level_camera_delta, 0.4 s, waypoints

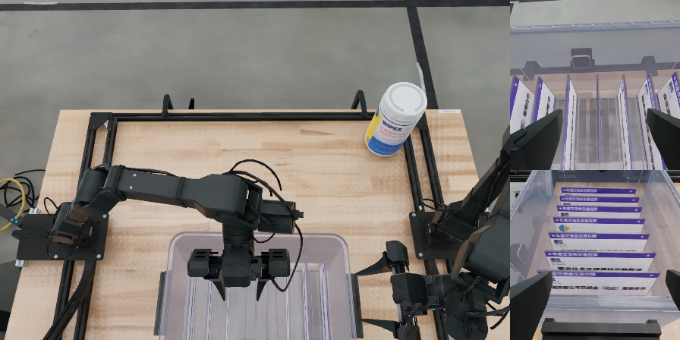R 208 799 124, -86 51 2, 0 -3 100, 79. L -26 807 130, 3 72 -70, -100 4 1, 60. Camera 1037, 0 90 44, 100 0 0

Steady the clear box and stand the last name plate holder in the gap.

R499499500500500500501 L491492500500500503501
